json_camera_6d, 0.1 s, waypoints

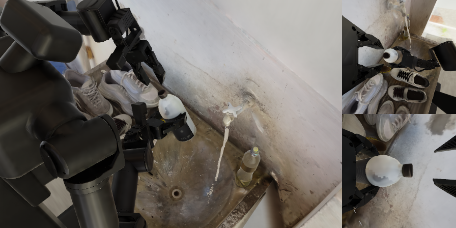R 25 -7 1220, 62 -44 65, 76 16 -63, 92. L -57 -115 1105, 39 65 65, -86 0 51, 55. Camera 1137, 0 -58 -82
{"right": {"position": [0.025, -0.007, 1.220], "rotation": [-0.176, -0.883, -0.435, 0.762, 0.158, -0.628], "gripper": 0.092}, "left": {"position": [-0.057, -0.115, 1.105], "rotation": [-0.334, 0.757, -0.562, -0.858, 0.004, 0.514], "gripper": 0.055}}

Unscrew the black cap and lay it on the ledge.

{"right": {"position": [0.025, -0.007, 1.220], "rotation": [-0.167, -0.885, -0.434, 0.761, 0.164, -0.627], "gripper": 0.051}, "left": {"position": [-0.051, -0.111, 1.103], "rotation": [-0.371, 0.755, -0.541, -0.842, -0.028, 0.539], "gripper": 0.055}}
